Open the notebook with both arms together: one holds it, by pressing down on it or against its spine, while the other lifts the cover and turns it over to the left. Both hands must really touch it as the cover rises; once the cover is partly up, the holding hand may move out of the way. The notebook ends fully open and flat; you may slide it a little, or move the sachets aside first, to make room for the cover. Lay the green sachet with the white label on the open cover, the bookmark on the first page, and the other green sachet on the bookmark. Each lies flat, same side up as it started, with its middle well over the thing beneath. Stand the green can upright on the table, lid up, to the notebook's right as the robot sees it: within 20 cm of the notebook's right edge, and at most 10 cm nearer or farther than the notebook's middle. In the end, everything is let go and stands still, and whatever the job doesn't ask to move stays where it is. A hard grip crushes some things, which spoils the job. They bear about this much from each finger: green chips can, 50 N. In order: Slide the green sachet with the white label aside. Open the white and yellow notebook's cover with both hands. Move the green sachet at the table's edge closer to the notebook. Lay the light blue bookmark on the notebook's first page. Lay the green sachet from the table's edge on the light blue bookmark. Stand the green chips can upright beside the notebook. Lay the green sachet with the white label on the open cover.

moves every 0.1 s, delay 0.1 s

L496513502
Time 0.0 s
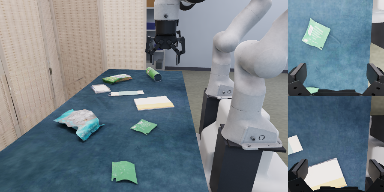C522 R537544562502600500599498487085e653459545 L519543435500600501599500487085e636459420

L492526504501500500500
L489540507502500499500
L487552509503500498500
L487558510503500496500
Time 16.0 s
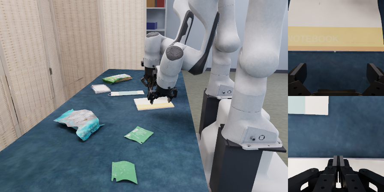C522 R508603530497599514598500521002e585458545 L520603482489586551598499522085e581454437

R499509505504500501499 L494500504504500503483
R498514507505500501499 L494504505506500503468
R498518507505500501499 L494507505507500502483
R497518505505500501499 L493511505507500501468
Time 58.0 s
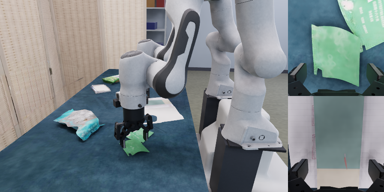C522 R501611507500600500521500402085e576466530 L491611402501600499587500550085e561461424

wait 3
L500505500500499501500
L500509501
L500512502500498501500
L500513502
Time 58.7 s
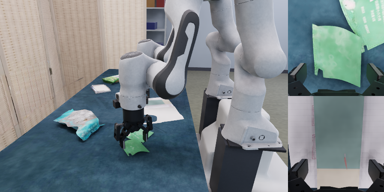C522 R501611507500600500521500402085e576466530 L491612402500600499586500550085e560462425

L500513502
L499511501
L498510500
L498509500
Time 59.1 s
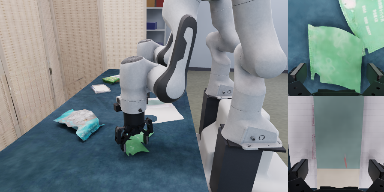C522 R501611507500600500521500402085e576466530 L491616402501600499586500551085e557463425

L498506500
L498504500
L498501501
L497500501
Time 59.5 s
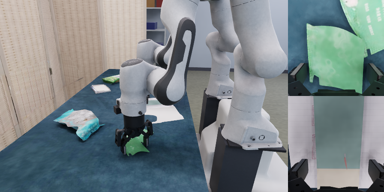C522 R501611507500600500521500402085e576466530 L491617402501600499586500551085e556464425

L498500501
L498500501
hold
hold
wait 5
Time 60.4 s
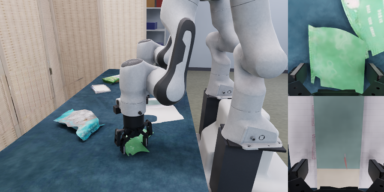C522 R501611507500600500521500402085e576466530 L490617402500600499586500551085e555464425

hold
hold
L501499500500500500495
L501501500500500500495
L501502500500500500489
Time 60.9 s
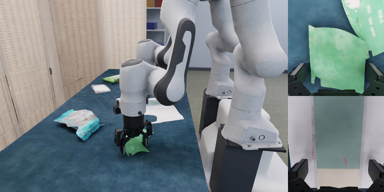C522 R501611507500600500521500402085e576466530 L490617402500600499586500551080e555464425

L501504500500500500493
L501503500500500499472
L502504501500500499478
L503504501500500499480
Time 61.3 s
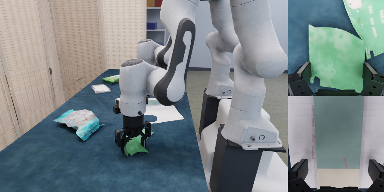C522 R501611507500600500521500402085e576466530 L490617402499600500586501552068e556464424

L504505502500500498483
L504505502500500499483
L504504502500500499483
L504503502
L504503502
L500500500500500500490
hold
L500499500
L501498500
L501497500
L501496500
L502495500
L502494500
L502493500
L502493500
L502493500
L502493500
L502493500
L502493500
L502493500
L502493500
L502493500
L502493500
R500487505500502500500 L502488500
R501474511499503500500 L502483500
R502456524499506499500 L502471501
R506443536498508498500 L503459501
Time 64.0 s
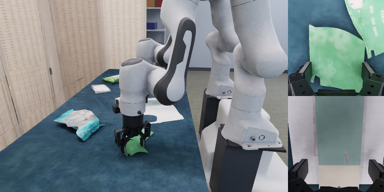C522 R499607508500600500519500402085e579464532 L489616401498600500586502552068e557463424

R509447545498508498500 L506455510500497499490
R511457549498508498500 L509456519500493499490
R513471547498507498500 L513463525500491499490
R513484546498510497500 L518474535500488499490
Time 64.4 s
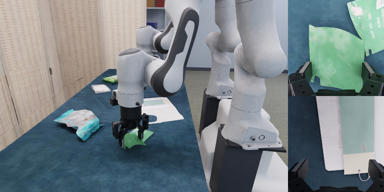C522 R500592521500600498509498400085e588458540 L487607404498600500583502555068e563460425

R512491546497513496500 L523483541500485499490
R510494544497514495500 L525488543499484499490
R509496544496515495500 L525490544499483499490
R509496542495516495500 L523490543499483499490
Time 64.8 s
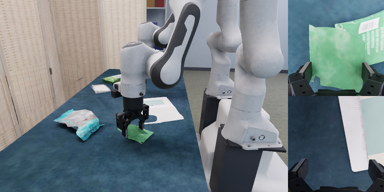C522 R502590536502600497497497400085e592456545 L490605416499600500574501568068e568458427

R509496542494517496500 L521490542499483500490
R508496529494513497500 L518489531499487501490
R507496529494513497500 L518489531499487501490
R507497529494513497500 L519489533499486501490
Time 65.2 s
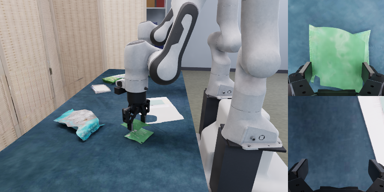C522 R503590550504600495483496402085e592455548 L493605427500600500562500578068e570457430

R507497535493514497500 L520490537500484501490
R505498528494511497500 L518490531500488501490
R505497530494511498500 L518490532499488501490
R503497532493511498500 L518490533499486501490
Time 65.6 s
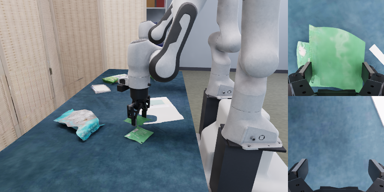C522 R505590561505600493471494404085e593455551 L495605437500600500551500586068e571457432

R502497536493512498500 L519490537499484501490
R500497529493510498500 L517490530499488501490
R499497531494510498500 L518490531499488501490
R498498533494511498500 L518490531499486501490
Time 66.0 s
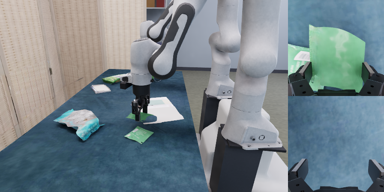C522 R507589572505599489460492409085e593455553 L497605447500600500539500592068e572456434

R497500538493512497500 L519489535499484501490
R496501531494510497500 L517489527499488501490
R495503534494510497500 L517489529499488501490
R494505536495511496500 L516489529499486501490
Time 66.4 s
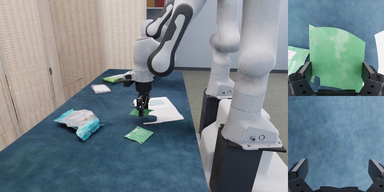C522 R509587583505599486450490414085e592456555 L500605457501600500525500597068e573456436

R494506541495512496500 L517490534499484501490
R493506533495509497500 L514490527499488501490
R492506535495509496500 L513489529498488501490
R492505537495510496500 L512489530498486501490
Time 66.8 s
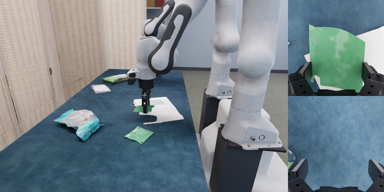C522 R510588594507598483441490420085e589457558 L503605467501600500512500599068e574456438

R493505542495512496500 L512490534498484501490
R492505534495509497500 L510491527498488501490
R492505536495510497500 L511492528498488500490
R492505537495510497500 L510494529497486500490
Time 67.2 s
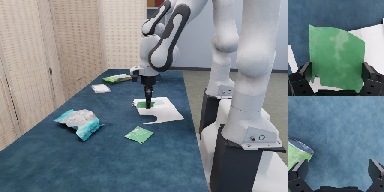C522 R511588606508598481432491427085e584459560 L505604477500600501498499600068e575456441

R491505542495512496500 L511495533497484500490
R491505534495510497500 L509496527497487500490
R490506536495511497500 L509499528497487500490
R490506538495512497500 L508502528497486499490
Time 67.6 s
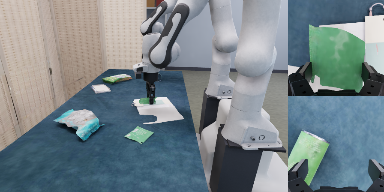C522 R512587617510597478425493434085e580462564 L508602487499600502483498599068e576457443

R491506543495514496500 L508503532496484499490
R490505535495511497500 L507503526496488499490
R489506537495513496500 L507506529496488499490
R489506538495515496500 L507509530497486500490
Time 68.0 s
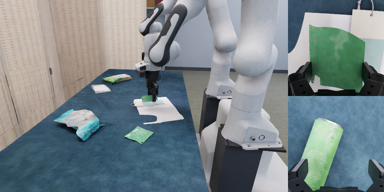C522 R513587629511596475418494443085e574467568 L510603496500600502470499595068e575458447

R488506541495517496500 L507511533497485500490
R489506545495515496500 L507513531497486500490
R489506548495513497500 L505514527497488500490
R488507545495511497500 L503514522497489500490
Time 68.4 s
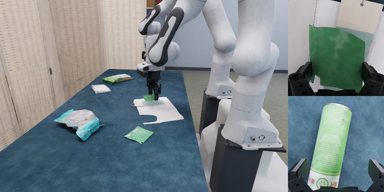C522 R514587642511595471410497456085e570472574 L513606506501600501458500591068e573460452

R487507540496510498500 L501513513497492501490
R486508533496508498500 L499511507498495501490
R485507525497506499500 L499508503498497501490
R484507519497505499500 L498506501
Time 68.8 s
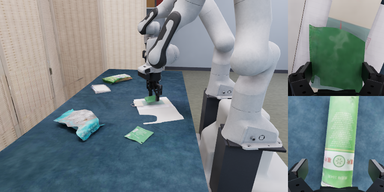C522 R515588654512594469407500464085e566479580 L513610509502600500453501588068e571463456

R484506515497505500500 L499504501
R484505511496504500500 L499503501
R485505510496504501500 L499502501
R486505509496503501500 L499502501
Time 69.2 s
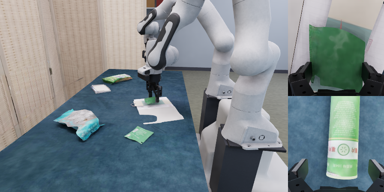C522 R515588658513594468406502467085e564482584 L513612509502600500453501588068e570464457

R486505508497503501500 L499502501
R486505508497503501500 L499502502
R485505505497503502500 L499502502
R485505502496502502500
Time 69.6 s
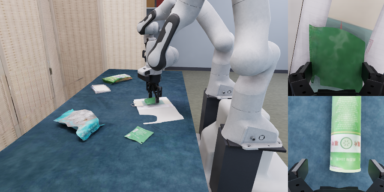C522 R515588661513594468405503469085e563484586 L513612509502600499453501588068e570464457

R485505499496502502500
R485505497496501502500
R485505497497501503500
R485505497497501503500
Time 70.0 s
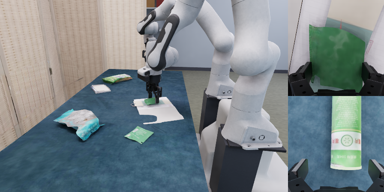C522 R515588662514594468405503470085e563485586 L513613509502600500452501588068e569464458

R485505496497501503500
R486505497497501503500 L499499498
R486505497497501503500 L498500497
R486505497497501503500 L498500497
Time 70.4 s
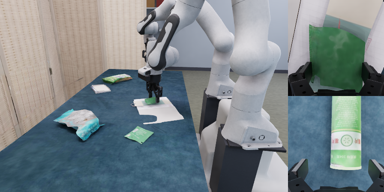C522 R515588662513594468405503470085e563486586 L513612510501600499451501587068e570464458

R486505497497501503500 L498500497
R486505497497501503500 L499500497
R488504497497500502500 L499500497
R492503499 L499500498
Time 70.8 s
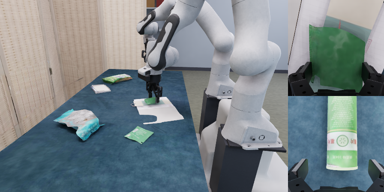C522 R512589661511593466404501471085e563486587 L513612510501600499451501587068e570464458

R496502501 L499500498
R498500501 L499500498
L499500498
L499500498
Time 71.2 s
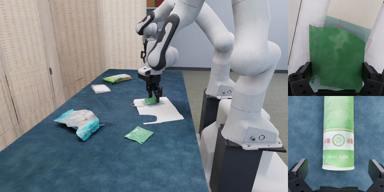C522 R511590661511593465404501471085e562488587 L513612510501600499451501587068e570464458

L499500498
hold
hold
hold
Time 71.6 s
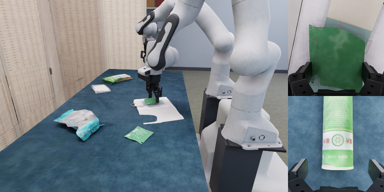C522 R511589661511593465404500471085e562488587 L513612509500600499451501587068e570464458

hold
hold
R503507492 L501501500
R506514484 L501503500
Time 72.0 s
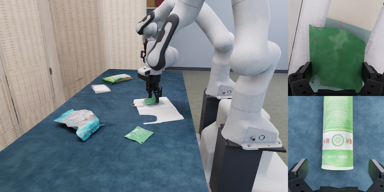C522 R511589661511593465405500470085e562488587 L513613509500600499452501587068e570464458

R509524473 L501504500
R511531465 L500506500
R510531465 L500505500500500500517
R509526468 L499503501501500500517
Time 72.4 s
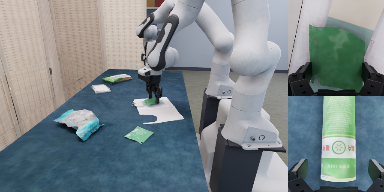C522 R513598655512592464405501470085e561488585 L513614509501600498452502587068e569465458

R508521474 L498501501501500501517
R507518478 L498500502501500501509
R506518481 L498495502
R505520481 L499489501
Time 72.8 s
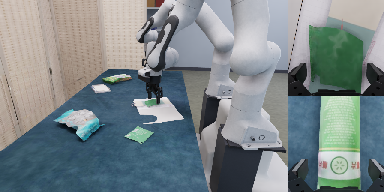C522 R515605651513592464405501470085e559488583 L513614509501600498452502587085e569465459

R503514484 L499484501
R502508487 L500479500
R500502491 L502473499
R499500493 L503468498
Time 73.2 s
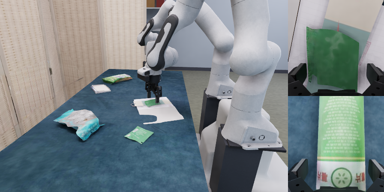C522 R516609648512592463404501470085e559488583 L512612510500600498452502587085e570464458

R499499493 L504470497
R499499493 L505471496
R499499493 L505474496
R499499493 L506477495
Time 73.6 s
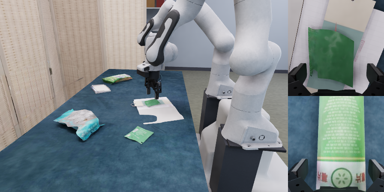C522 R516609648512592463404501470085e559488583 L511607510500600498452502587085e572462456

R499499493 L507478495
R500499492 L507479495
R501498492 L507479495
R501497494 L507479495
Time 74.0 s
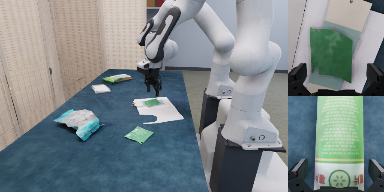C522 R516609647512593465405501470085e559487582 L511603511500600498451502587085e574461454

R501497497 L507481495
R501498499 L507484495
L507487495
L507489494
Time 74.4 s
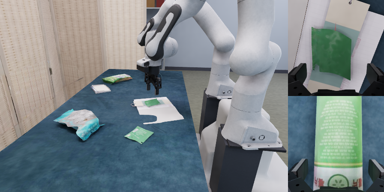C522 R516609647511593465405500470085e559486581 L511601511500600498451502587085e575460453

L507490494
L507491495
L507492495
L507493495
